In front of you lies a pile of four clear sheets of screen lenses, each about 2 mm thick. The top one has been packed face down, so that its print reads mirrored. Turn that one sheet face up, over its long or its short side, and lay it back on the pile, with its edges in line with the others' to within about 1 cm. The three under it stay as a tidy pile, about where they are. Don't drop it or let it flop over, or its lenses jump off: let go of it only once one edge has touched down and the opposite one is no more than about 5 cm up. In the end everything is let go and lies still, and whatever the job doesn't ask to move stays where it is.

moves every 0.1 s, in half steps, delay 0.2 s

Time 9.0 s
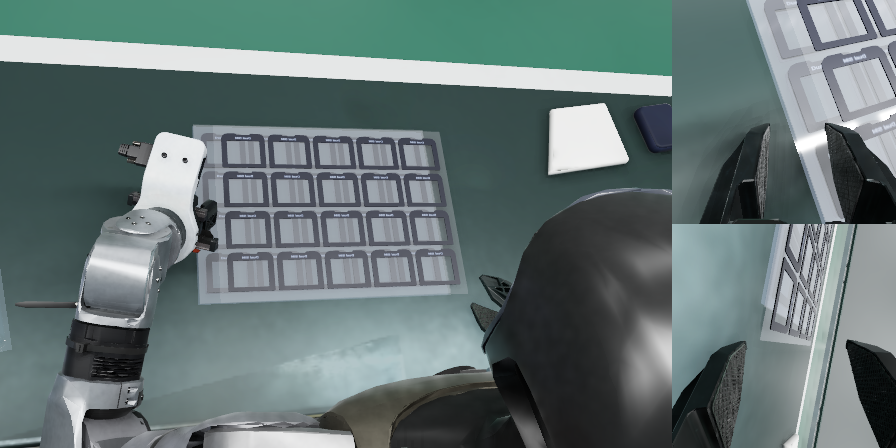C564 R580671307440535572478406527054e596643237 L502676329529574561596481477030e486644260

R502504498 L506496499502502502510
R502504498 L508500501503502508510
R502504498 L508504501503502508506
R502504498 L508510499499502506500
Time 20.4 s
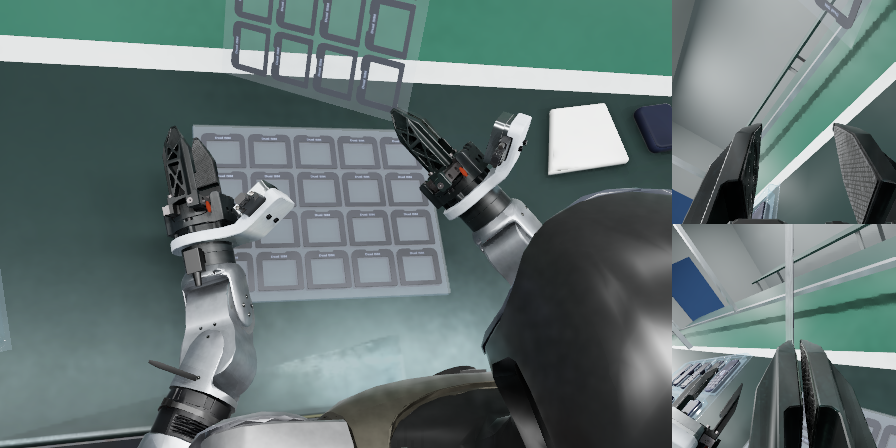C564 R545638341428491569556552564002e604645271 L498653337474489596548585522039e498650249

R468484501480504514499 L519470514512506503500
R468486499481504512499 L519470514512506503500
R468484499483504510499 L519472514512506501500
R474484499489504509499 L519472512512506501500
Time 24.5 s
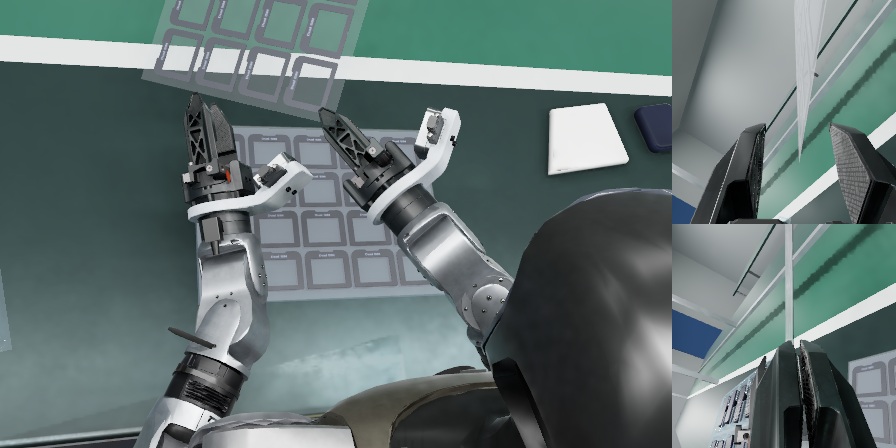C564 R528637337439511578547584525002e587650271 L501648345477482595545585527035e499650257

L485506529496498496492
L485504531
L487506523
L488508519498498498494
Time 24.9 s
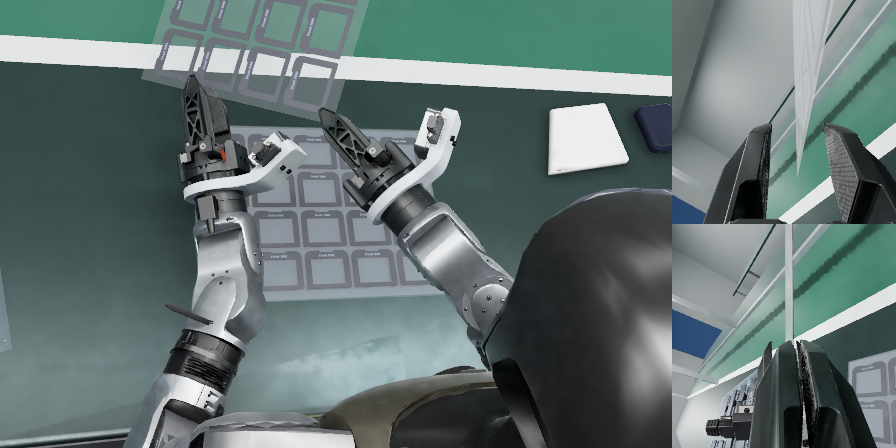C564 R528637337439511578547584525002e587650271 L500647350476483596546585527028e499650261

L488506519498498498494
L490504515498498498474
L491502507498498498477
L494502501498498496490
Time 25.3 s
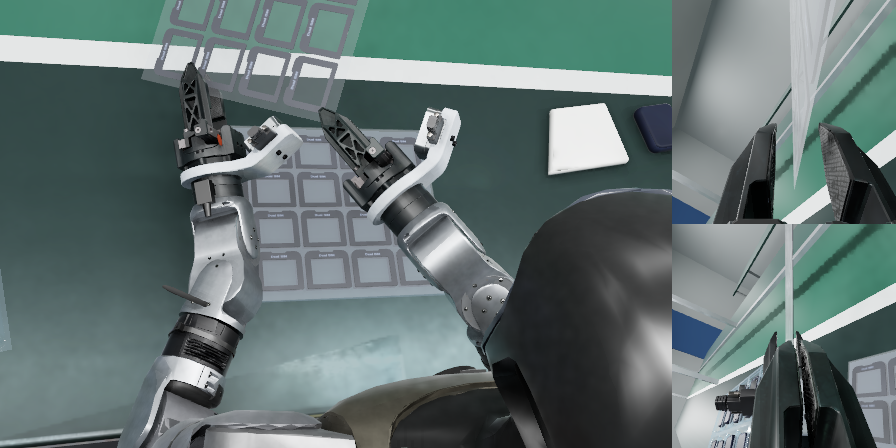C564 R528637337439511578547584525002e587650271 L499648354476483596546585526010e499649264

L494502501
L494502501
L492502501
R498498500500498502524 L494502501
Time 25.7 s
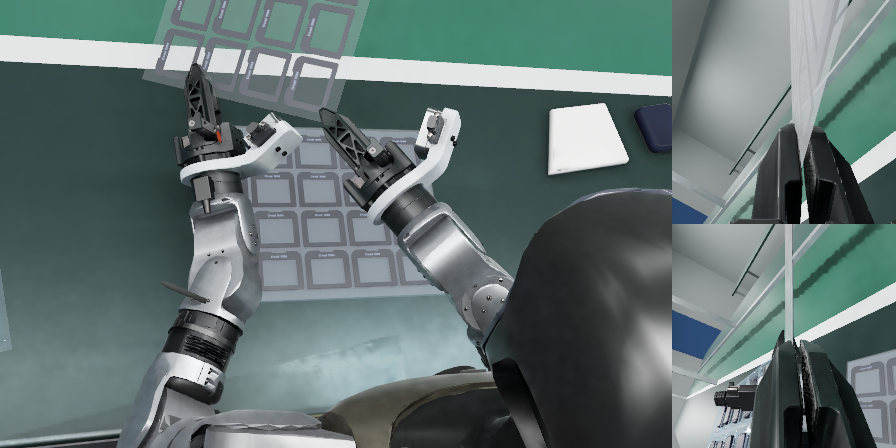C564 R528637337439511579548584525002e587650271 L499648354476484596547585526002e499649265

R498498500500498502524 L494502501
R500502500500500500516
R502504502 L504496500
R502504502 L504496500
R500504500 L504496500
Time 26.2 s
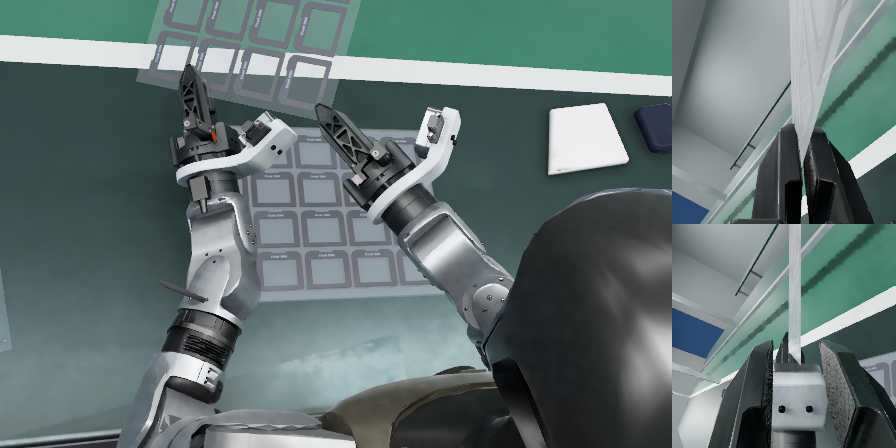C564 R527636337438510578547584526024e587650271 L497649354474485596547585526002e499649265

hold
R509502491
R516500482
R521496474
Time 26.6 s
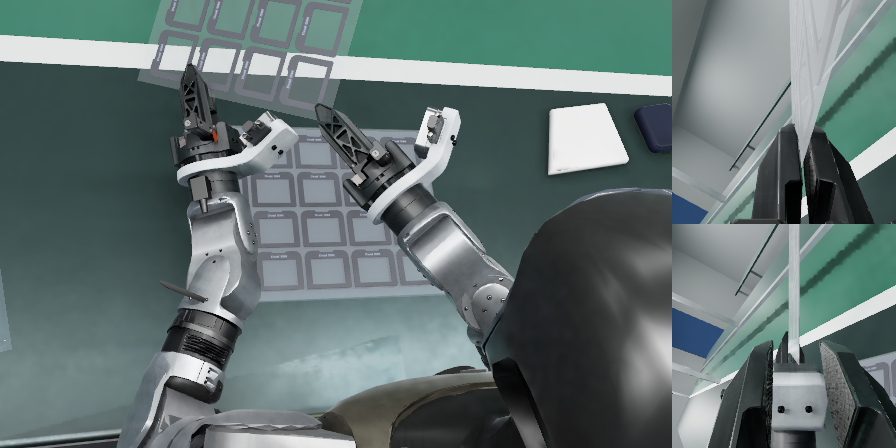C564 R528637337439510578547585526024e587650270 L497649354475485596547585526002e499649265

R517494472
R517494472
R522492478500502500500 L502502498500506504499
R528490485500506500500 L502504496499510508499
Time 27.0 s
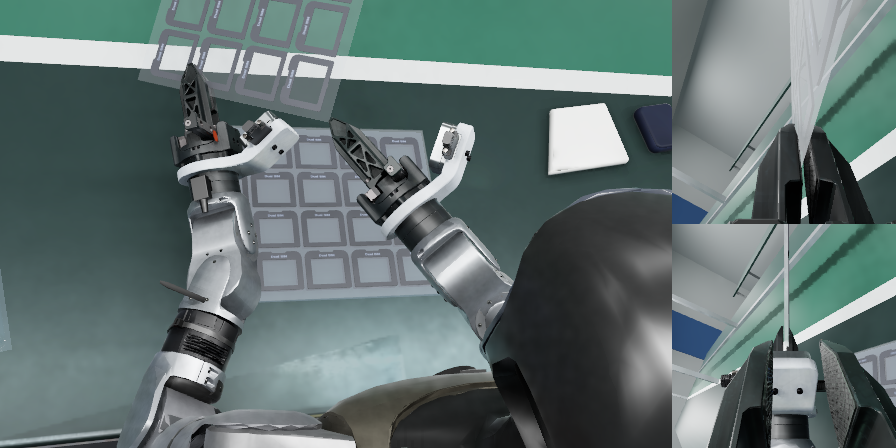C564 R532636333439510579547584526024e590650267 L498648354475485596547584526002e499649265

R531490491500510500500 L505506494499514510499
R533488494500512500500 L505512492497514510499
R535490496500514500500 L503514492497514510499
R530490497500510500500 L503514494495512508499
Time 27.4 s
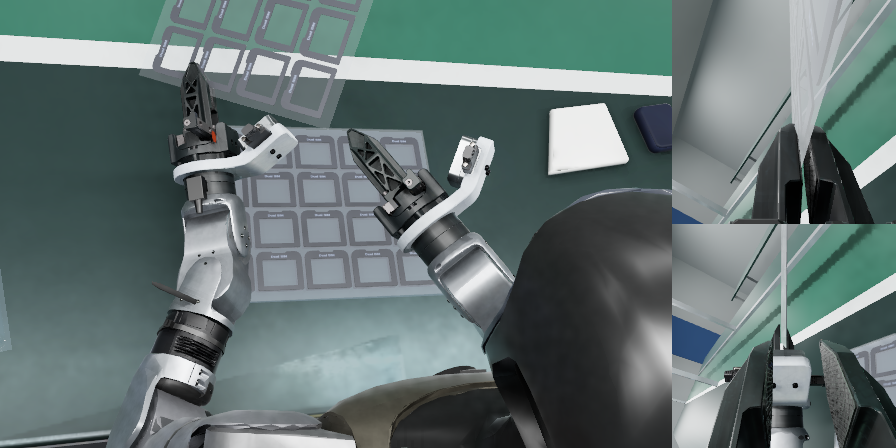C564 R536635331442510581548585523024e592650264 L499647353482482597545586524002e497648264

R530492499500510500500 L501514494495512508499
R532494499500510500500 L501514492495512510499
R536494498500512500500 L501516492495512510499
R538494500500514500500 L499516492495512510499
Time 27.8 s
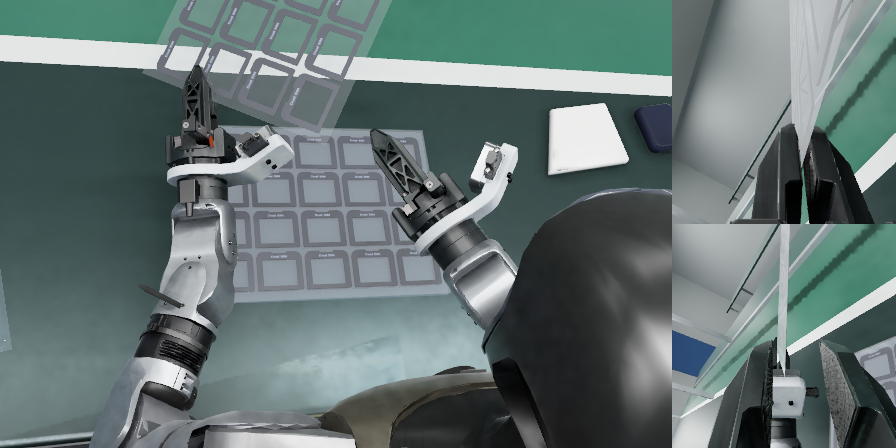C564 R541633331448510585549584520024e594650261 L500648353491482598542588520002e493647263

R538492500500514500500 L499516492495512510499
R530494501500510500500 L499514492495510508499
R530494501500510500500 L497514494495510508499
R532496501500512500500 L495514493495510510499
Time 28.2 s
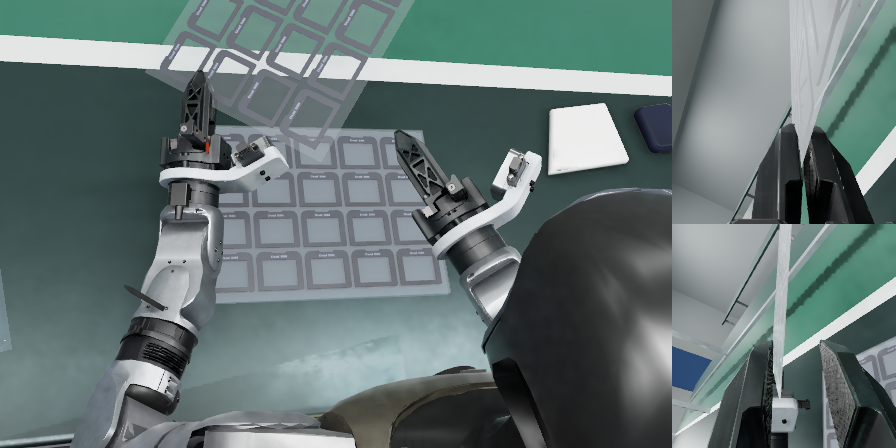C564 R547632331453510588550585517024e595649259 L501649352500482598539591516002e490646262

R536496502500512500500 L495516491495512510499
R538496502500512500500 L497514492495512510499
R540496502500512500500 L495516491495512510499
R530498501498510500500 L493514493495508508499
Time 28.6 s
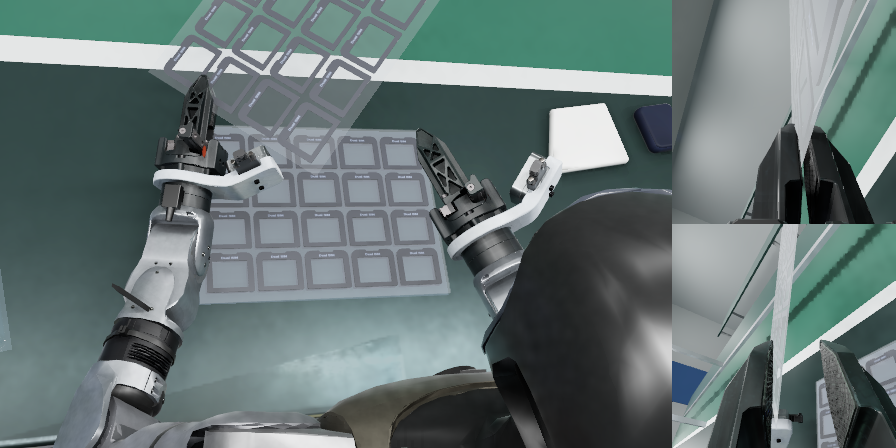C564 R552631331459509591552584514024e596649257 L502649351509483598535593513002e488644262

R530496503498510500500 L493514493495508508499
R532496503498512500500 L493510493497508510499
R538496504500512500500 L493512493497510512499
R540498502500512500500 L495510493497512512499
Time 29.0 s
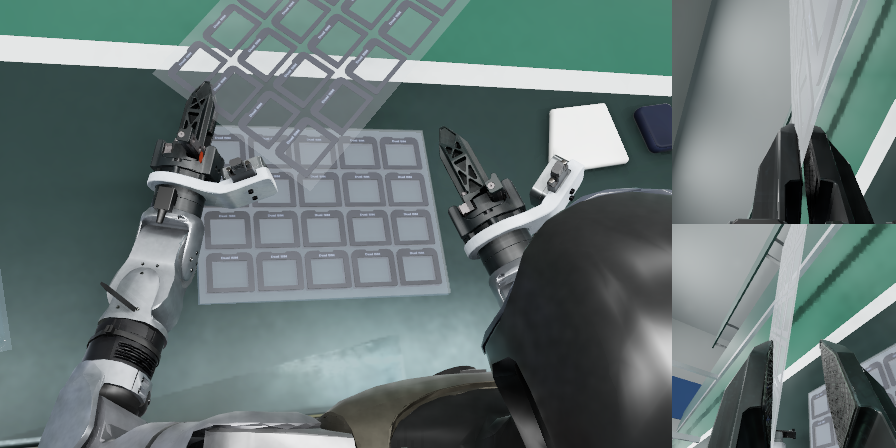C564 R557630332465510593552585511024e598648256 L502651349516485598532594509002e485643261

R540498502500512500500 L492508495499512510499
R530496503500510500500 L492506495499508508499
R530496503500510500500 L490506495499508510499
R532498503498510500500 L490506495497508512499
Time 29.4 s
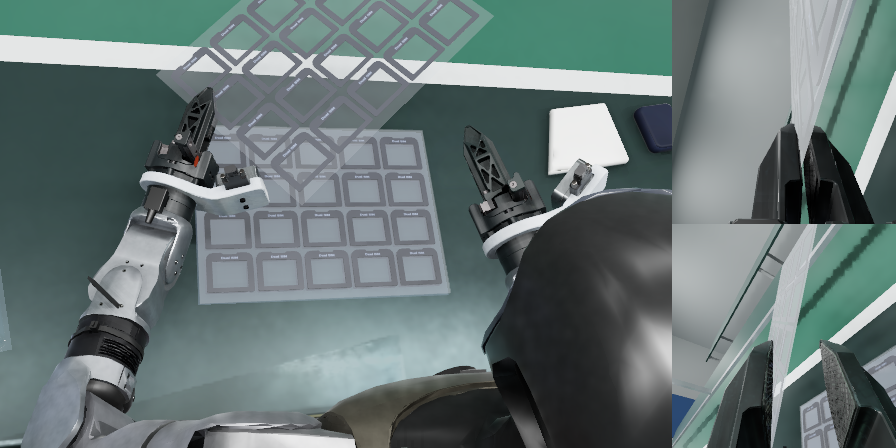C564 R563630333471509595553585508024e599648254 L503652348525487596528596506002e483641262

R538498504498512498500 L490508495497510512499
R538498504498512498500 L492508495497510512499
R540498504498514500500 L490510495499510512499
R532498503500510500500 L489508495499508510499
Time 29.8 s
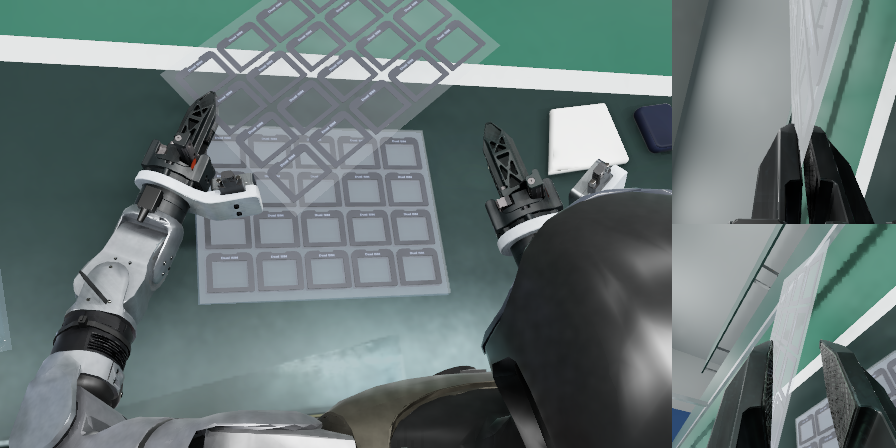C564 R568629334477510597553584504024e600647254 L504653347533489594523597503002e481639263

R532500503500510500500 L488508497499508510499
R534500504498510498500 L489506495497508510499
R538498506498512500500 L489506495499508510499
R540498506498514500500 L487506495499508512499
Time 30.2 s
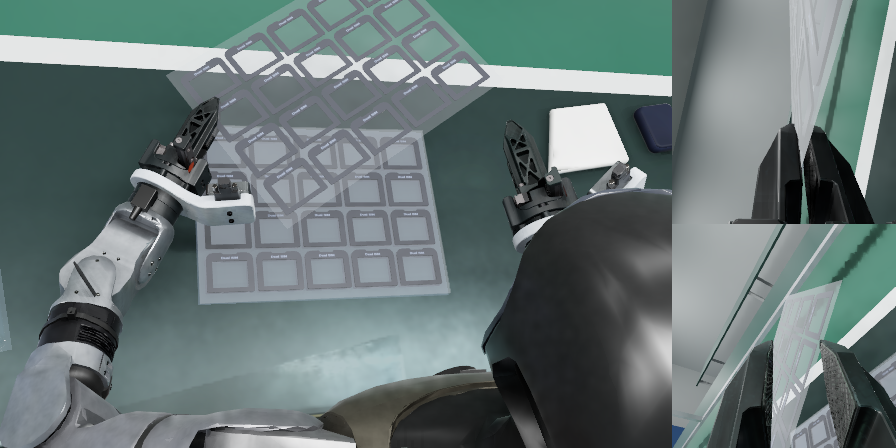C564 R573628334482509598553585501024e601647254 L505653346541492591518598501002e480637264

R540498506500514500500 L486508496499510512499
R532500503500510498500 L484506496497506510499
R534500506498510498500 L486508496497506508499
R536500506498510498500 L486506496499506510499
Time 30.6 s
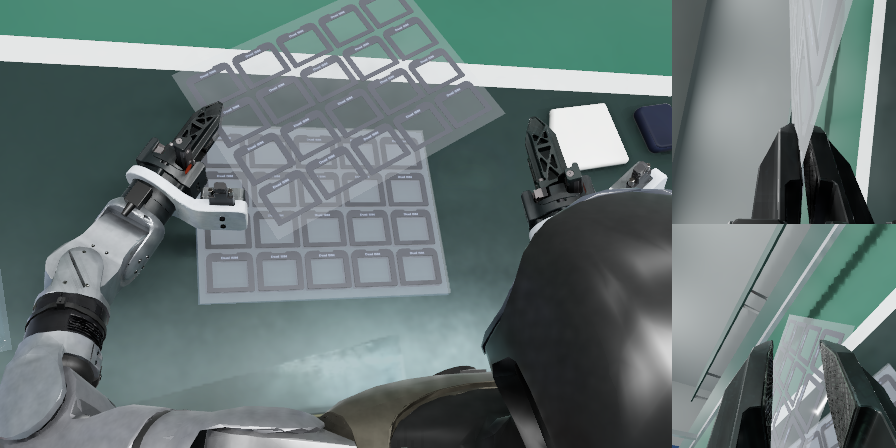C564 R579628336489509599553585498024e602646254 L506654345549494587513599499002e479636266

R540500506498512498500 L486506496499508512499
R540500506498514498500 L484508496499508512499
R541502509498514500500 L484508496499508512499
R534502506498512500500e516492502 L482506498499506510499
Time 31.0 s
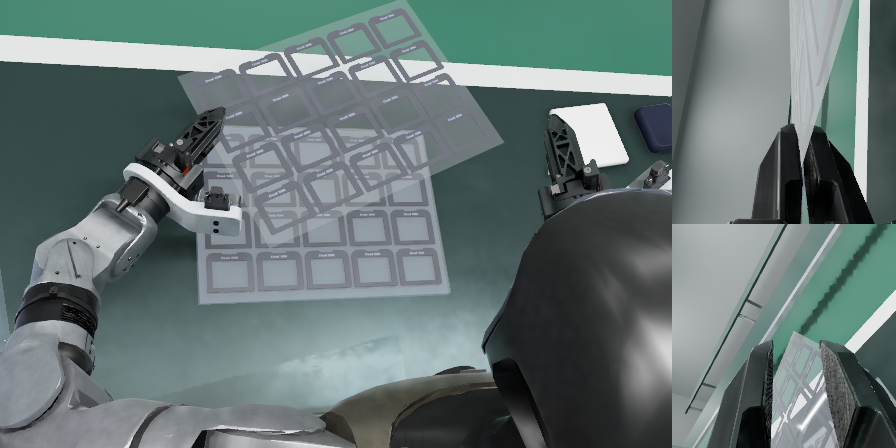C564 R584627337495509599553585495024e604646254 L507655344555497583508600498002e478634267

R532500505500510498500 L482506496497504508499
R530500505500510498500 L482504498497504508499
R530502505498510500500 L484504498499504508499
R530500505498508498500 L482504500499504508499
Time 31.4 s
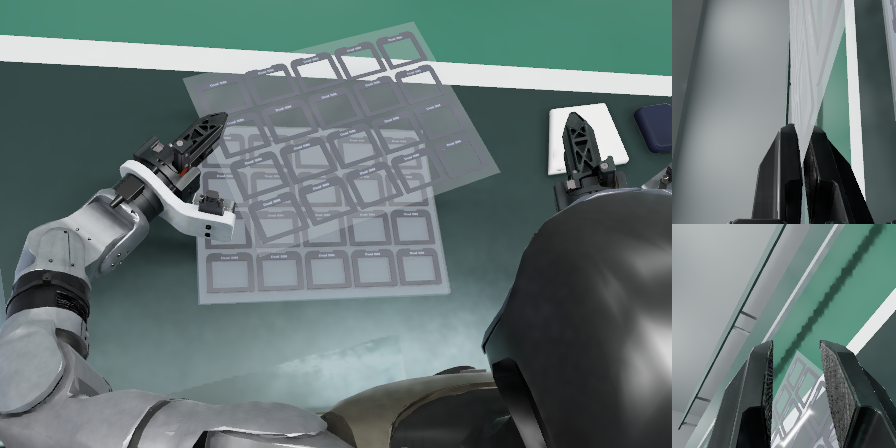C564 R589627338500510600552585492024e606645254 L508656343561501579503600497002e478632270

R528498505498508498500 L482504498499502508499
R526498505500508498500 L482502500499500508499
R524498505500508498500 L482502500499500506499
R522500504500508498500 L484500502500500504499
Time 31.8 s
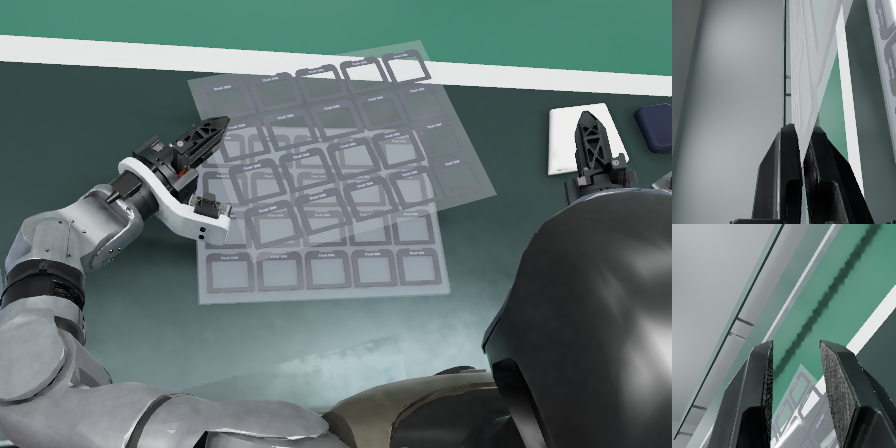C564 R592627338504510599551585489024e607644255 L508657342565504576499600496002e478631271

R520498504500506498500 L480500502500498504499
R520500502500506498500 L480500502500498504499
R520500502498506498500 L481500504502498504499
R514498502 L479498506
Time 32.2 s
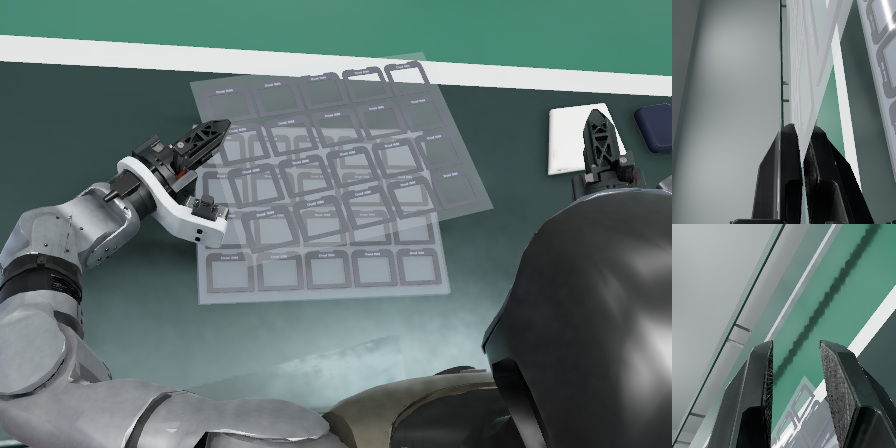C564 R595627339506510599551585488024e607644255 L508657342567505574497600496002e478631272

R512500501 L482502502499500508499
R508500501 L490502499499508510499
R508500501 L494504495499514512499
R508500501 L497510492497514512499
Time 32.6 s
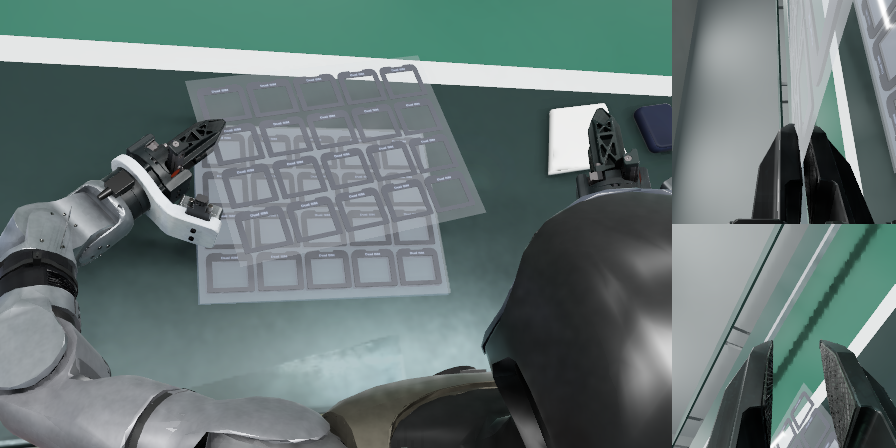C564 R596627339507510599551585487024e607644255 L507657342569507572494600497002e478629273

R508500499 L497510492497512510499
R506500499 L497508492497512510499
R504502498 L495508493499514512499
L499510490497516512499
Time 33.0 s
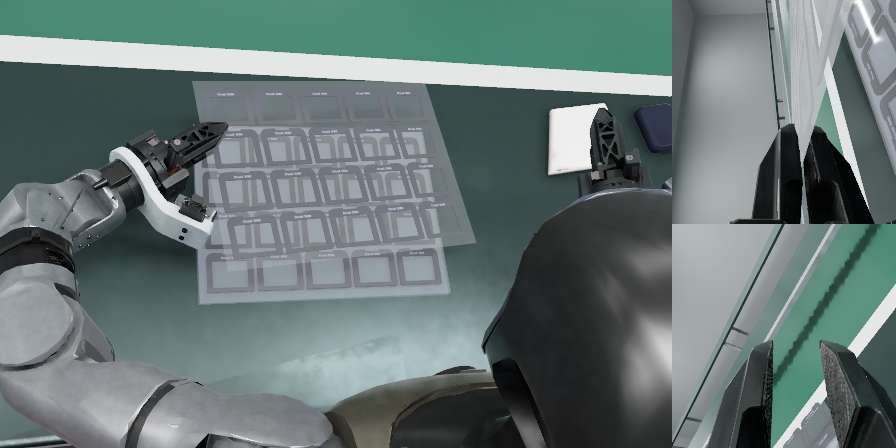C564 R596626339508510599551585487024e607644255 L507658341574512566487599497002e478627277

L497512490497514512499
L499514490495512510499
L498508496497506506499
L496506498
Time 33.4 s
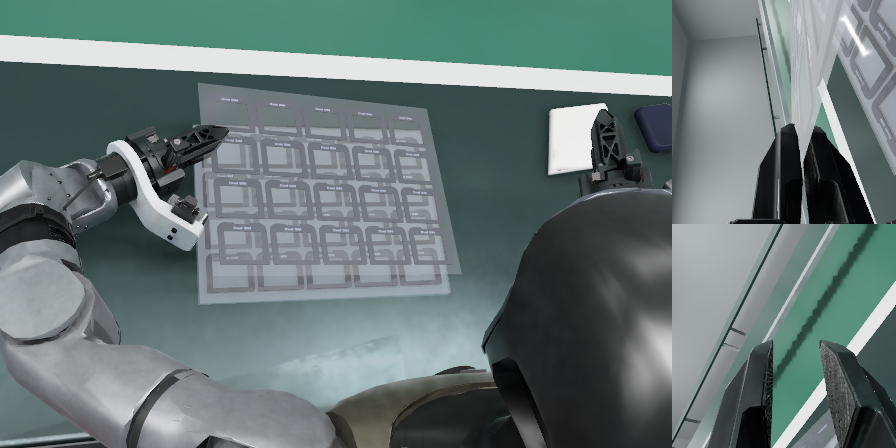C564 R596627339509511599551585486024e607644255 L508659339579517558481598498002e479625280

L496502500
L496502500
L496502500
L494502499
L496500502
L496500500
hold
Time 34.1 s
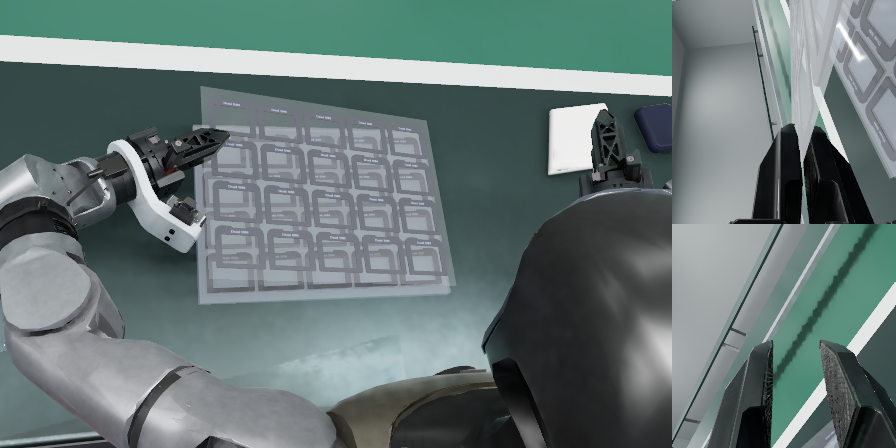C564 R596627339509511599552585486024e607644255 L508659339580518558480598497002e480625281

hold
hold
hold
hold
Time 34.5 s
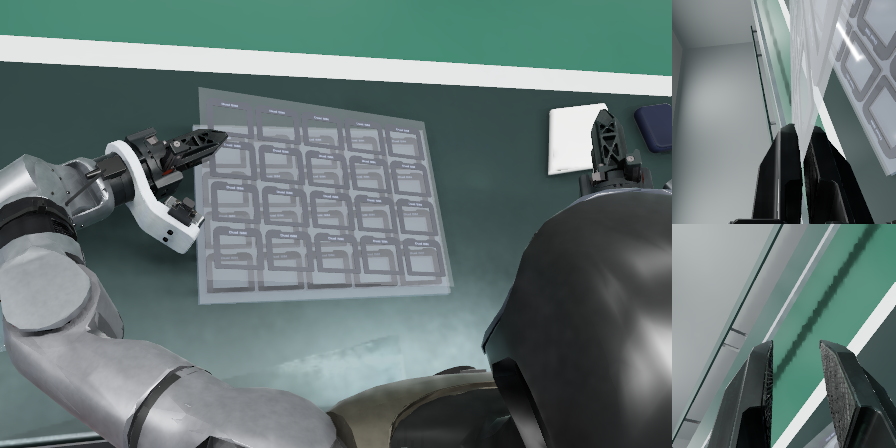C564 R596627339509511599552585486024e607644255 L508659339580519557479598497002e480625282

L500510500502502498508
L502522498
L503534494500504500500
L497534492497502506500
L494530495499502512500
L494528495497502524500
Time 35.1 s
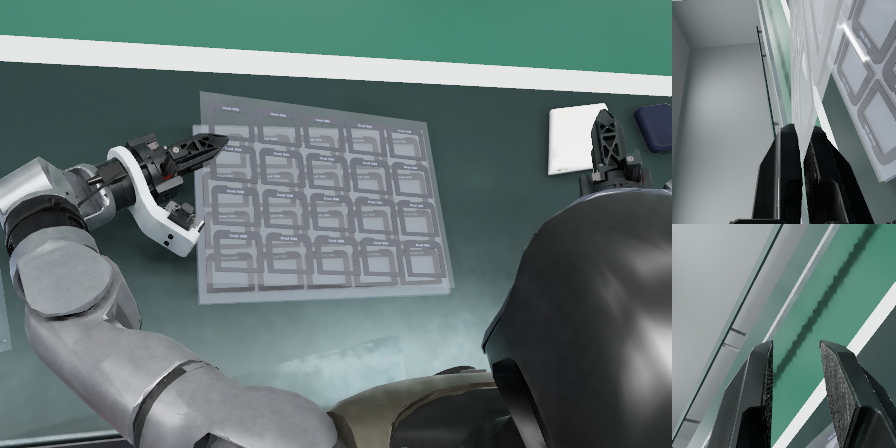C564 R596627339509511599552585486024e607644255 L508663339581516557482598498002e482626283

L496530498496502534500
L498534496494502540500
L496534500493502542508
L496538496491502543500
